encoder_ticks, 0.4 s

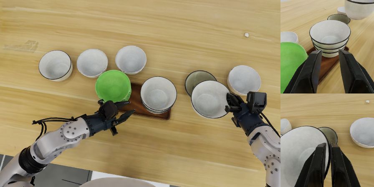R joints 1 -65 -14 -12 83 52 -4, 336 -249 155, 81 25 -52, 17 -96 -21, 6. L joints -6 47 -21 -43 -51 45 -1, 264 33 134, 60 -71 -36, -76 -65 1, 24. Camera 123 -20 693, 32 5 -95, 15 -99 0
2054,1306,1886,1912,2994,2640,2005,6,1976,2588,1811,1553,1463,2558,2031,24

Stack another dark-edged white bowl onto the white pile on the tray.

1912,1330,1985,1888,3054,2690,1933,0,1976,2588,1811,1553,1463,2558,2031,24
